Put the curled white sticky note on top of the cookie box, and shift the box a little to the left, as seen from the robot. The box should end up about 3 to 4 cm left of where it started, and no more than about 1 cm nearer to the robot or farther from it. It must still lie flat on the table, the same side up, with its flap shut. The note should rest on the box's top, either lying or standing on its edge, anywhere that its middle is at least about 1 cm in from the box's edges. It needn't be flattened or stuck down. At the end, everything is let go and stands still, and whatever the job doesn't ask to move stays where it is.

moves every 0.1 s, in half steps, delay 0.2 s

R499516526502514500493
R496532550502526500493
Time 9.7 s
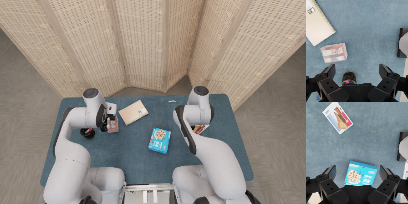C560 R555740353502600495502495400085e557652238 L428739349499600497502497400085e432653232

R495538556502530502495
R495550568500534502493
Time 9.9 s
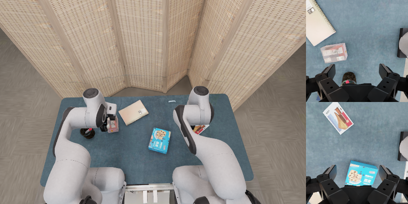C560 R555740355502600497498497400078e557651239 L428739349499600497502497400085e432653232

R494556578498540502493
R497548570498536502494
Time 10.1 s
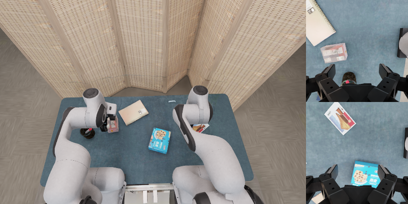C560 R554743357501600498493498400077e557650242 L428739349499600497502497400085e432653232

R495552576498538502493
R494554582500542504493
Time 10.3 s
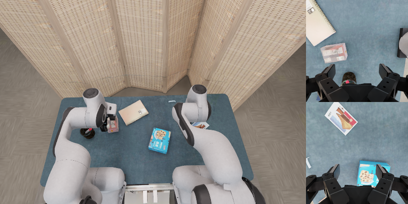C560 R554746362501600498484498401071e556648248 L428739349499600497502497400085e432653232

R495546572500538502493
R495550576500538502492
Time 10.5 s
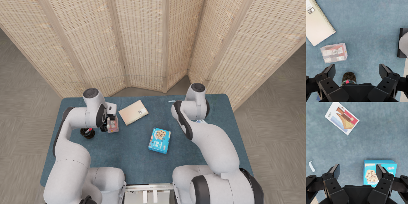C560 R554749367500600499476499403067e556646255 L428739349499600497502497400085e432653232

R494554580500542502492
R495546572500536504494
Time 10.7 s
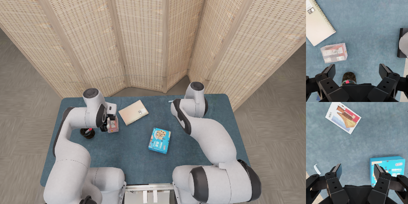C560 R553753373500600499465499406062e555645263 L428739349499600497502497400085e432653232

R495552576500538504493
R494556582500542504493
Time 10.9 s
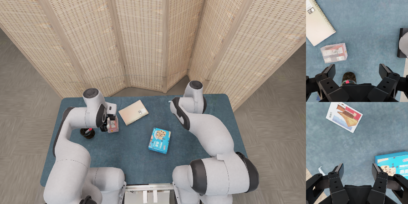C560 R553756377500600500459500409056e555645267 L428739349499600497502497400085e432653232

R495548572500538504495
R495554576500538504493
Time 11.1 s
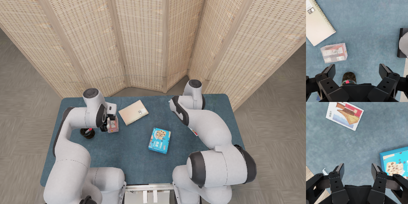C560 R553759382499600501451500413051e555644273 L428739349499600497502497400085e432653232

R494556582500542504493
R495550572500536504494
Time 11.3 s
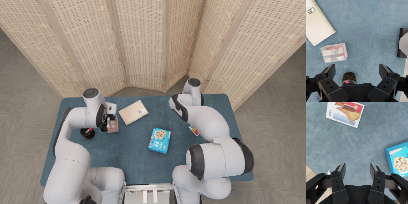C560 R552762386499600501443500418048e555645280 L428739349499600497502497400085e432653232

R494554578500538504492
R494558582502542502492
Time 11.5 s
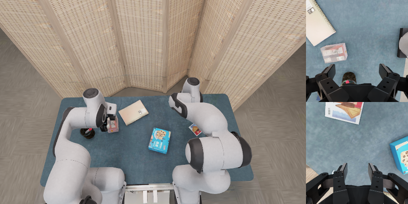C560 R552765391498600502436500423042e555645286 L428739349499600497502497400085e432653232

R495550574502536502492
R494554578502538502495
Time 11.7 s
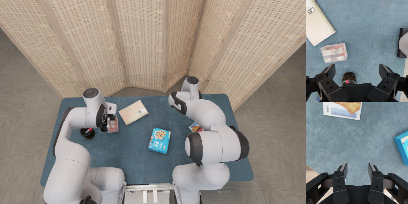C560 R551768396498600503429500429038e555647291 L428739349499600497502497400085e432653232

R496558582502540502500
R499550574500534500500
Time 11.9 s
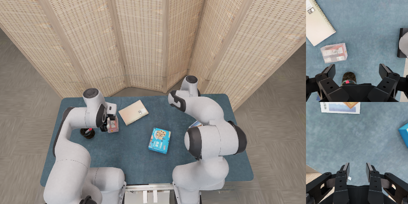C560 R551772402497600504422500438033e556649298 L428739349499600497502497400085e432653232

R496556578500536500500
R496560584502540500500
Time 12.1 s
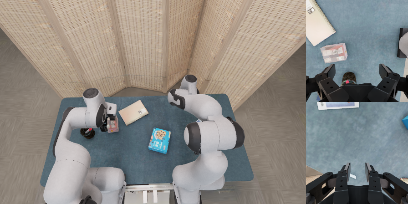C560 R550775407497600505416500446030e556651303 L428739349499600497502497400085e432653232

R497554576502534500500
R497562576502536500500
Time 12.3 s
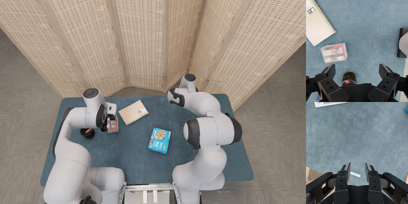C560 R550778412497600506412500453030e556653309 L428739349499600497502497400085e432653232

R496568578502540500500
R499560568502534498500
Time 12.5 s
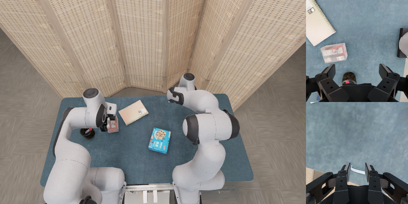C560 R550781415496600506409499459030e556655312 L428739349499600497502497400085e432653232

R499572566502532498500
R499582564502528498500
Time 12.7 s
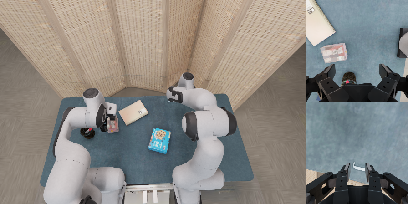C560 R549785421496600507405499470030e556659318 L428739349499600497502497400085e432653232

R501580558502526498500
R502584544500518498500
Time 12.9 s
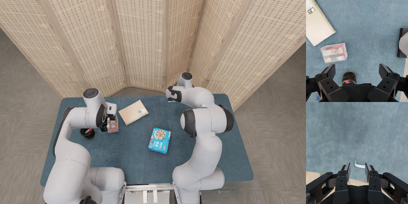C560 R549790425497600508403499477030e555662323 L428739349499600497502497400085e432653232

R503580532500510498500
R503572522500506498500
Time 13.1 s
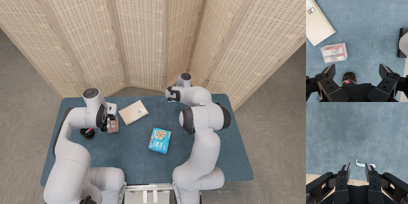C560 R548795428497600508402499481030e555665327 L428739349499600497502497400085e432653232

R503562516
R503552514
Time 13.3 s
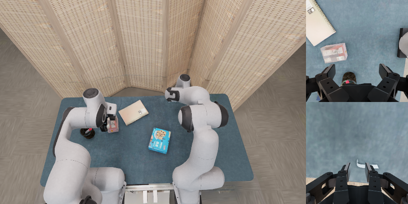C560 R548799429497600508402499482030e555668329 L428739349499600497502497400085e432653232

R503538512
R503532512
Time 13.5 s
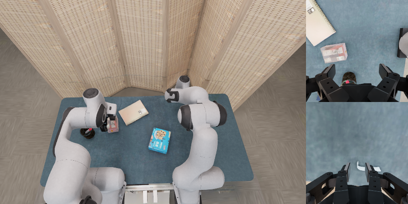C560 R548803429497600508402499483030e554670332 L428739349499600497502497400085e432653232

R504528510
R504528508
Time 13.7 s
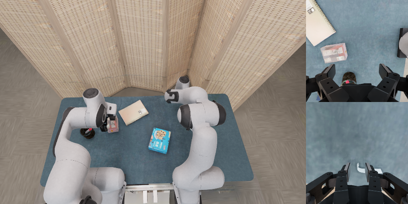C560 R548805429497600508401499483030e554671333 L428739349499600497502497400085e432653232

R504530508
R502532508
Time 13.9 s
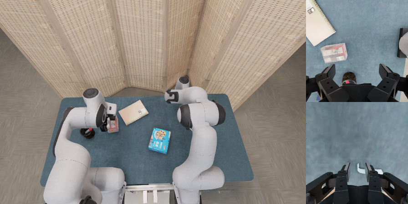C560 R549807430497600508401499483030e554672334 L428739349499600497502497400085e432653232

R502530508
R502524508
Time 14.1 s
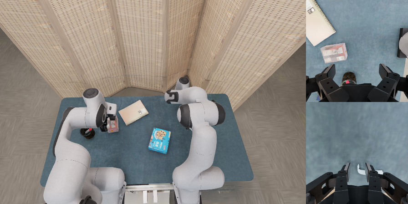C560 R549808430497600508401499483030e554673334 L428739349499600497502497400085e432653232

R504518506
R504514506
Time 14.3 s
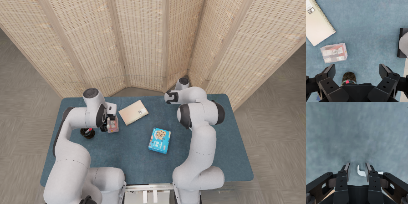C560 R548809430497600508401499483030e554674335 L428739349499600497502497400085e432653232

R504510506
R504510506
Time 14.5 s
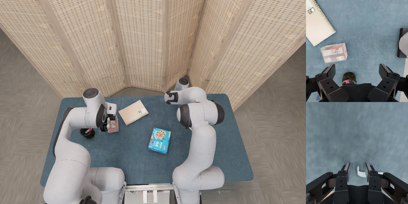C560 R548810430497600508401499483030e554674335 L428739349499600497502497400085e432653232

R502510506
R502510506
R502512506
R504512504
R504512504
R504512504
R504512504
R502512504
R502510504
R500508504
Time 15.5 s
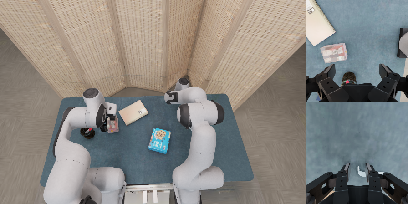C560 R549810430498600508401499483030e554674336 L428739349499600497502497400085e432653232

R502504504
R502504504
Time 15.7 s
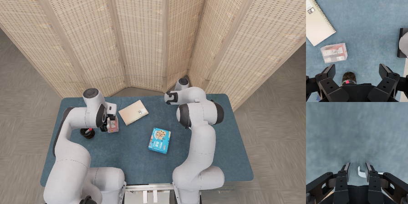C560 R549811430498600508401499484030e554675336 L428739349499600497502497400085e432653232

R502502504
R502504502
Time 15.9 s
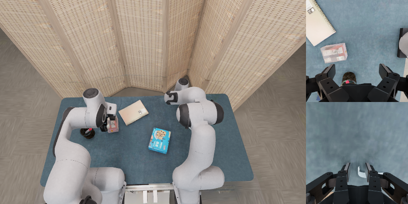C560 R549811430498600508401499484030e554675336 L428739349499600497502497400085e432653232

R500504502
R500504502500500498470
R500504502500500498470
R500502502500500498473
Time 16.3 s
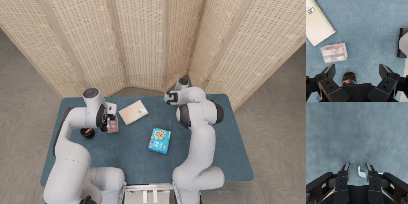C560 R549811430498600508401499484029e554675336 L428739349499600497502497400085e432653232

R502502502500500500482
R502502502500502500491
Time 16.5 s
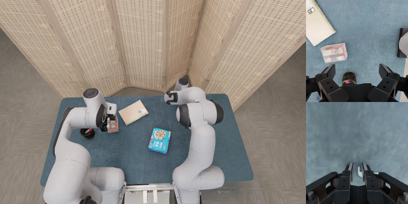C560 R549811430498600508401500484008e554675336 L428739349499600497502497400085e432653232

R504502502
R502502502
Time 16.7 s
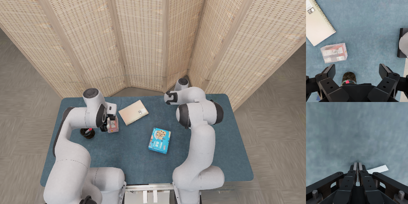C560 R548811430498600508401500484002e554675336 L428739349499600497502497400085e432653232

R502502502
hold
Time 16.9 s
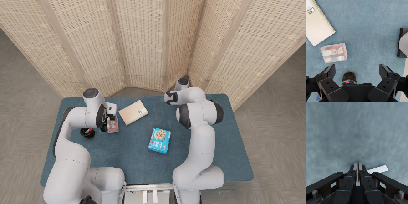C560 R549811430498600508401500484002e554675336 L428739349499600497502497400085e432653232

R502504502
R502504502
hold
R502480500
R502458500
R498428490
R493402476
R486386451
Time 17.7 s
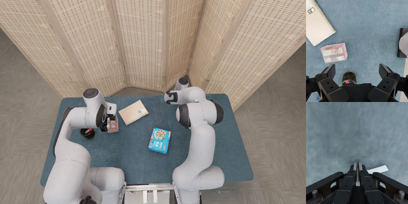C560 R549809432498600510401500484002e554674335 L428739349499600497502497400085e432653232

R479380427
R481410427
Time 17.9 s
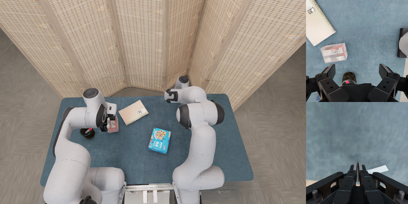C560 R548804433498599511401500484002e553672333 L428739349499600497502497400085e432653232

R489442435494500500498
R498472448494500500498
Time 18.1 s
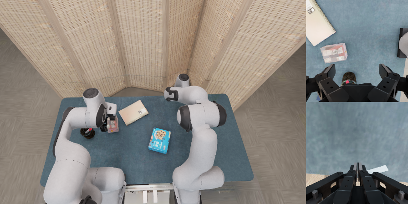C560 R547796431498599511401500484002e553667329 L428739349499600497502497400085e432653232

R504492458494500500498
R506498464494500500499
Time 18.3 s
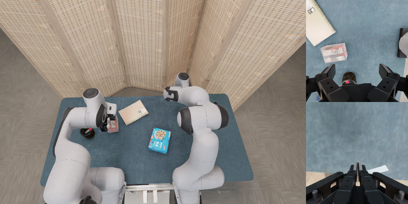C560 R545791429498599511401500484002e553664325 L428739349499600497502497400085e432653232

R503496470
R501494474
